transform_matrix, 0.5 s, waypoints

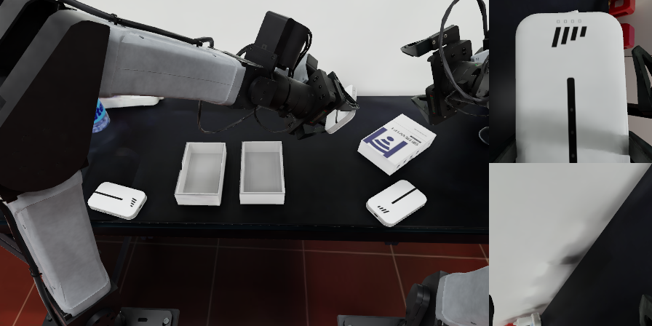R 400 -280 188, 86 28 -43, -30 -40 -87, 97. L 341 -143 142, 26 -79 -55, -5 -58 81, 63. Camera -94 -8 519, 65 6 -76, 4 -100 -4
right matrix: 0.417 -0.305 0.856 0.400 -0.873 -0.396 0.284 -0.280 0.253 -0.866 -0.431 0.188; gripper: 0.097
left matrix: 0.964 -0.055 0.261 0.341 0.181 -0.582 -0.792 -0.143 0.195 0.811 -0.551 0.142; gripper: 0.063

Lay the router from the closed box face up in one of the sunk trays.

right matrix: 0.447 -0.646 0.618 0.380 -0.820 -0.573 -0.006 -0.277 0.358 -0.504 -0.786 0.140; gripper: 0.098
left matrix: 0.897 -0.089 0.432 0.308 0.132 -0.881 -0.454 -0.084 0.421 0.464 -0.779 0.132; gripper: 0.057
